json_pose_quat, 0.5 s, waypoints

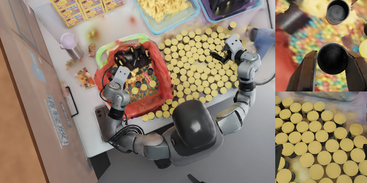R 304 -270 170, 71 34 -62, 38 -92 -8, 82. L 309 175 100, 29 -31 -91, -73 -68 0, 26. Camera 84 178 1325, 13 -5 -99, -34 -94 0
{"right": {"position": [0.304, -0.270, 0.170], "rotation": [0.120, -0.886, -0.158, -0.419], "gripper": 0.082}, "left": {"position": [0.309, 0.175, 0.100], "rotation": [0.084, 0.895, -0.391, 0.197], "gripper": 0.026}}

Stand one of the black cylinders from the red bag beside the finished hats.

{"left": {"position": [0.293, 0.175, 0.129], "rotation": [0.091, 0.894, -0.394, 0.195], "gripper": 0.020}}
